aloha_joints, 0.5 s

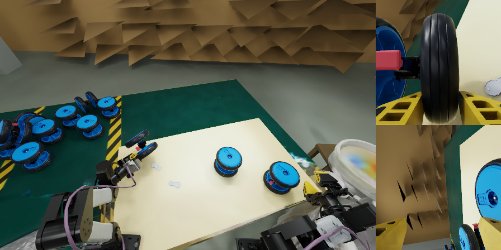R joints -73 64 33 1 -72 63, 226 -506 224, 99 3 -15, -15 2 -99, 72. L joints 14 83 17 49 42 53, 347 283 125, 85 -48 -22, -50 -58 -64, 33. Camera -71 19 842, 68 1 -73, 3 -100 2
[0.243, 1.450, 0.293, 0.854, 0.728, 0.925, 0.35, -1.267, 1.119, 0.579, 0.021, -1.265, 1.099, 0.76]

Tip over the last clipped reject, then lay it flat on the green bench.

[0.328, 1.305, 0.353, 0.639, 0.774, 0.413, 0.00, -1.267, 1.119, 0.579, 0.021, -1.265, 1.099, 0.76]
